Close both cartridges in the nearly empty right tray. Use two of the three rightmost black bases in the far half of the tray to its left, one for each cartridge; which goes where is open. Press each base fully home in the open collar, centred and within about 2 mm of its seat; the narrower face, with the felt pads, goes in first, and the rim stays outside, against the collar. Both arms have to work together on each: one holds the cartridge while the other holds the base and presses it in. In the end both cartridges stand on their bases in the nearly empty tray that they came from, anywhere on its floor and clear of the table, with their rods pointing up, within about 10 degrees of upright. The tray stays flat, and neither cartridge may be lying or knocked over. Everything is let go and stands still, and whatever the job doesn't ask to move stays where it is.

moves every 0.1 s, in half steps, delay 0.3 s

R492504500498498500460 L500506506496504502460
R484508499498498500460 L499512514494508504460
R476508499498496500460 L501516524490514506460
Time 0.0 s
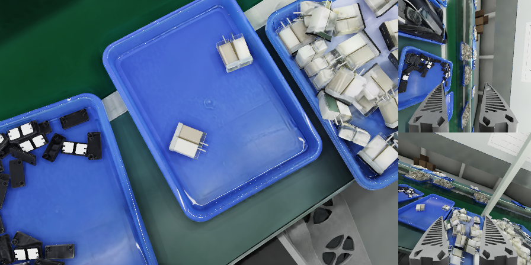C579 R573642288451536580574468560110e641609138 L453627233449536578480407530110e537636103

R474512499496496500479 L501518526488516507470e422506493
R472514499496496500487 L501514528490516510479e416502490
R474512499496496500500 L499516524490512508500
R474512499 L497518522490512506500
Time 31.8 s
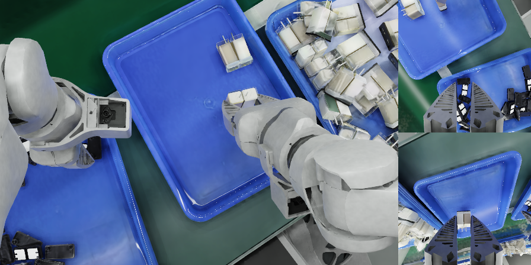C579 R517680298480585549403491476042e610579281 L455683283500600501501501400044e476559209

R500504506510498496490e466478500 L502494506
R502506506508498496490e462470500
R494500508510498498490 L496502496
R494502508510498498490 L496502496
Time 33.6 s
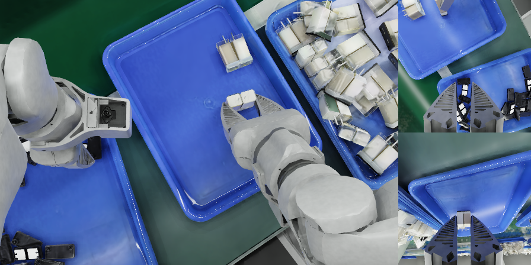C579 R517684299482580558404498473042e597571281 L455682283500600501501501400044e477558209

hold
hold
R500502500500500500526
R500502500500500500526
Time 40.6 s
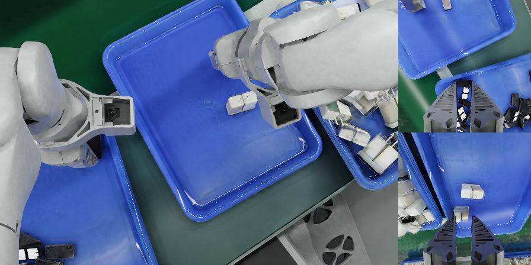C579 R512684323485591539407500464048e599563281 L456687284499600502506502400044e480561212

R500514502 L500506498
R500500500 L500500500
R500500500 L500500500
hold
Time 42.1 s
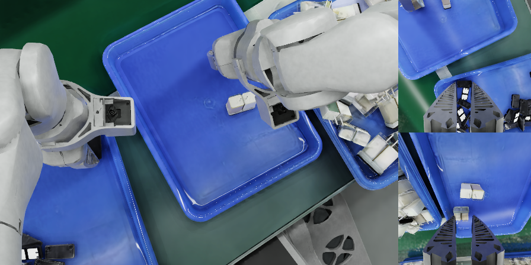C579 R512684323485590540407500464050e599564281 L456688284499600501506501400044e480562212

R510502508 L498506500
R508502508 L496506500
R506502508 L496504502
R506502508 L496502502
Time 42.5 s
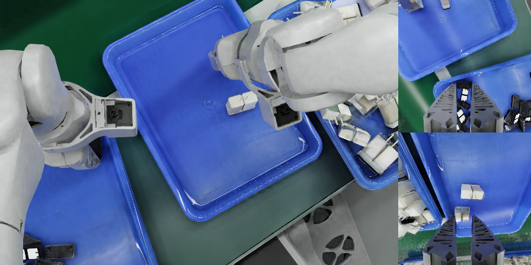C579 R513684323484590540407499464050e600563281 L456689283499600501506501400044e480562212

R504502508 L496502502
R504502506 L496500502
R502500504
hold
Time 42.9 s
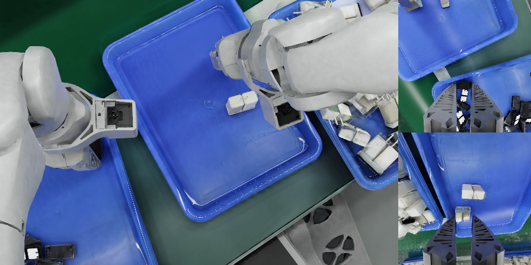C579 R513684323484590540407499464050e600563281 L456689283499600501506501400044e480562212

hold
hold
R500502500
R500506500
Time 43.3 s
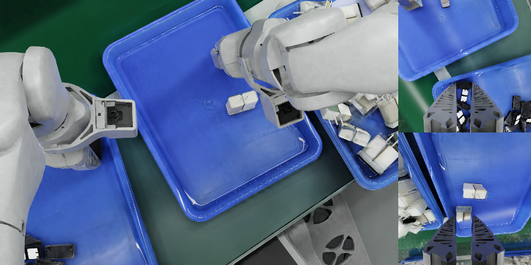C579 R513684324484590541407499464050e600563281 L456689283499600501506501400044e480562212

R498508498
R498508498
R496504498
R492502498
R494502498
R494502496
R496504498
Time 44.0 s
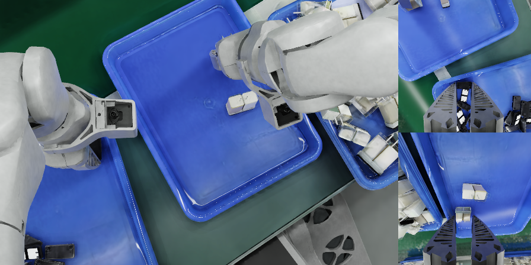C579 R513685324484590541407500464050e600564281 L456689283499600501506501400044e480562212

R498506498
R498508498
R498508498
R498508498
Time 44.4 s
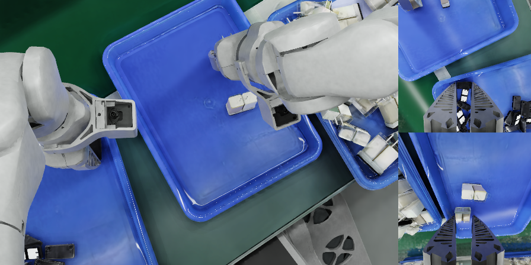C579 R513686324484590541407500464050e599564281 L456689283499600501506501400044e480562212

R498508500
R500506500
hold
hold
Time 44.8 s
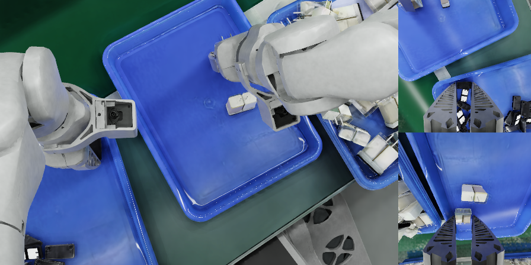C579 R512687324484590541407500464050e599565281 L456689283499600501506501400044e480562212

hold
R500502498498500500493
R500500500498500500493
hold
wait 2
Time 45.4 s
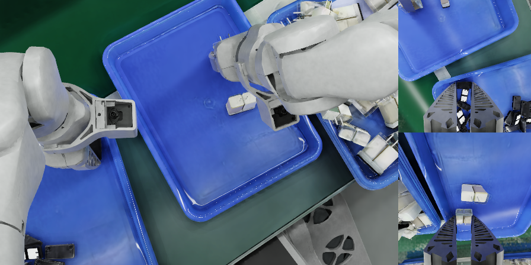C579 R512687324484590540407499464043e599565281 L456689283499600501506501400044e480562212

hold
R498500498500500500493 L498500500500500500490
R498500498500500500493 L498500500500500500490
R498500498500500500494 L500500500500500500493
R498500498500500500495 L500500500500500500494
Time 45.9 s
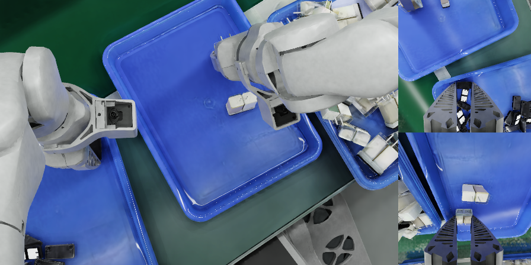C579 R513687324484590540407500464042e599565281 L456689284499600501506501400041e480562212

R500500500500500500495 L500500500500500500494
R500494498500500500460 L500494498500500500460
R500488498 L500488498
R500468496 L498468500
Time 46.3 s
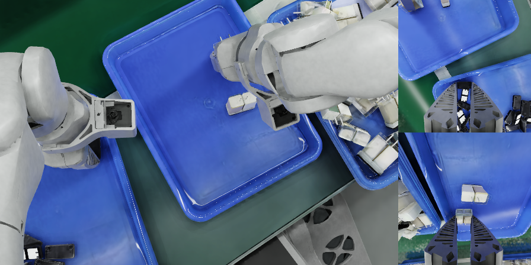C579 R512687324484590540407499464042e599565281 L456689283499600501506501400041e480561211

R498452496 L498452500
R496440494496504508490 L504438502510494498490
R494434494491506514490 L510432504516492497490
R492434496487510521490 L514428509526488495490
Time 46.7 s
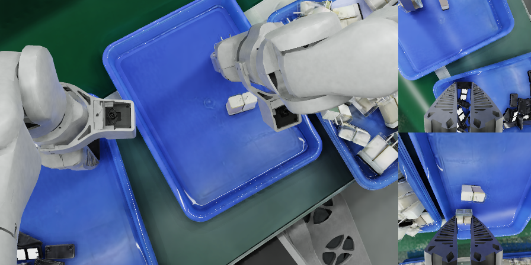C579 R512681322484591539407498464042e602562281 L456684283499600502506502400041e476554208

R490436494483512527490 L519430515532484493490
R490448496481514529490e574506501 L526436511534482494490
R484456495481514529490e568518499 L532444511536482494490
R490480492483512523490 L530460507528486493490
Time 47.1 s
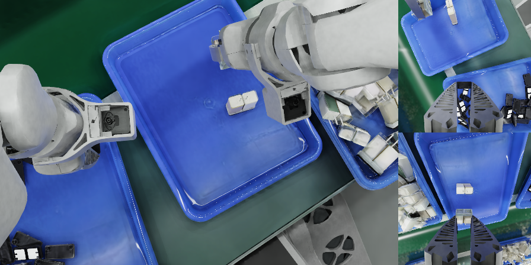C579 R510669320472591531406480472042e611559282 L460672285501598521514520403041e468541197

R492494492485510519490 L524472503520488495490
R488496493487508517490 L524480505518488497490
R490494496491508514490 L522484505516490497490
R488496493491508514490 L522482505516492497490
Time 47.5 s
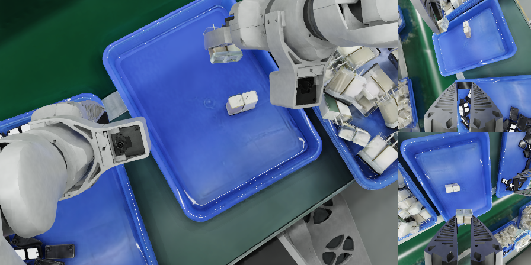C579 R507665318459588524409463483042e621561281 L465665287502592539523538410041e461534186

R484494493489508516490 L524482507518492497490
R486494495487508515490 L526480505520490495490
R490494496489506514490 L522484503516492495490
R490496496491506514490 L522486503514492497490
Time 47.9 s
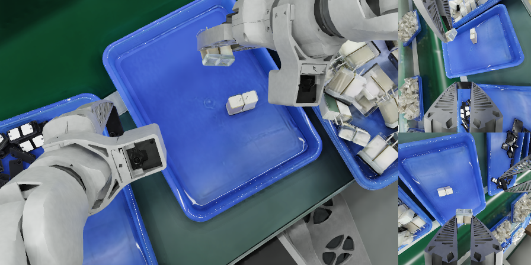C579 R504663317451585520413452491042e625563281 L470662289501586551528549417041e458533180

R488494493489508516490 L524484505516490497490
R486494493489508516490 L528488501518490495490
R488496497491508514490 L522492499514492497490
R488496497489508514490 L524494499514492497490
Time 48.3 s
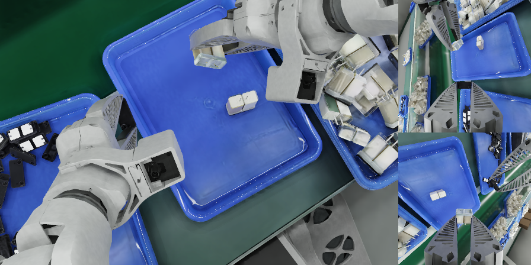C579 R501662315445582516417444497042e628566280 L474659290500580560533557425041e455534177

R488494495489508516490 L526490503516490497490
R488494495489508516490e520528493 L528492499516490495490
R490498494489506514490e516526493 L522494497514492495490
R492504492489508514490 L522496497514492497490
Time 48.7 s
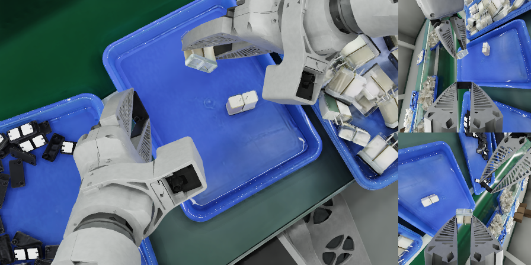C579 R498660315436576514424435507042e631570279 L479655292497570571539566436041e453538174

R490500494489508514490 L522494499514492497490
R490496496489508514490 L524498497512494497490
R492496498491506512490 L522498497512494497490
R494498498494504510490 L518500497508494496490
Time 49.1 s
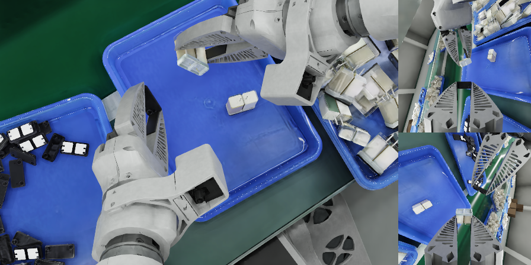C579 R495659313430571512431429514042e633573278 L483653293495562578543572446041e451542174

R492498496494504510490 L516502497506494496490
R492498496494504510490 L514500501508494498490
R492496496494504510490 L516502499508496498490
R492496496494504508490 L516502497506496496490
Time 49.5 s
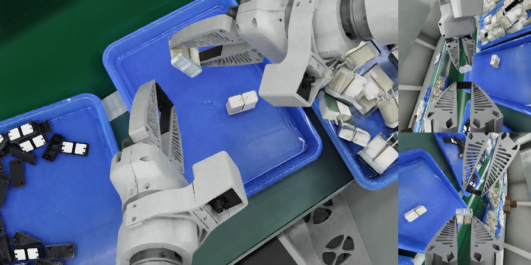C579 R494658313426566511437425521042e635575278 L486651294493555583547575454041e450547175

R494498496496504508490 L516500499506496496490
R494498498496504508490 L516500501506498498490
R496498498496504506490 L514502499504498498490
R496498500496502504490 L512502503
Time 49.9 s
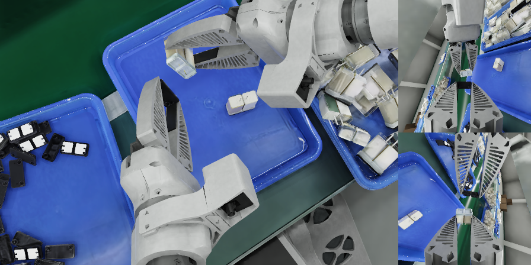C579 R492658312422562511442422526042e636577277 L488649295491550586549578460041e450550177

R496498500496502504490 L510506504502498498490e498522504
R496498500498502506490 L506506506e498526504
R496498498498502506490 L502510504502498500490
R496498496496502506490 L500506506504498500490
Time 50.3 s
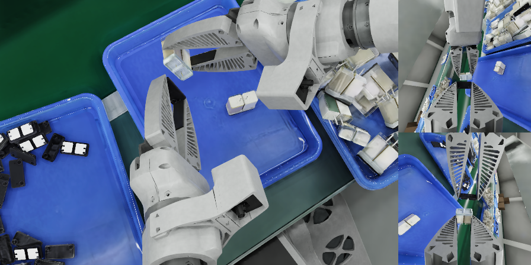C579 R491657311420559510445421529042e637578277 L490649296491547588550578463041e450553178

R494496494496502506490 L504502508
R498498498 L504502510
L502502510
R498498500 L502504510e500516502
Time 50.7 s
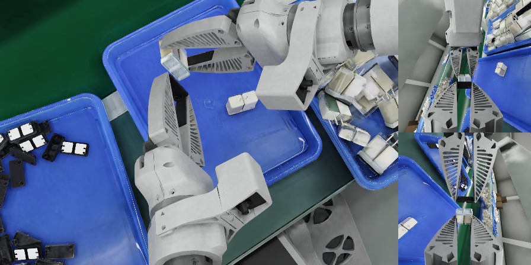C579 R490657311418556510449420532042e637579276 L490650297490545589551579465041e450557179

L504504506e498518500
L496510498
L496506498
hold
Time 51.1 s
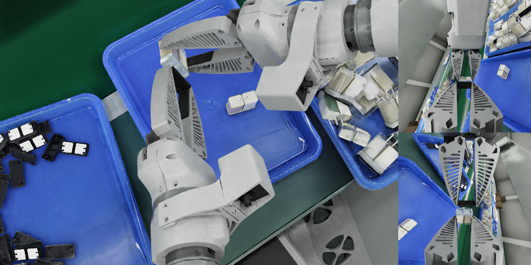C579 R490657311418556510449420532042e637579276 L491650299490545589551579466041e450558179

hold
L498502504
L498506506
L502506506
L504504506
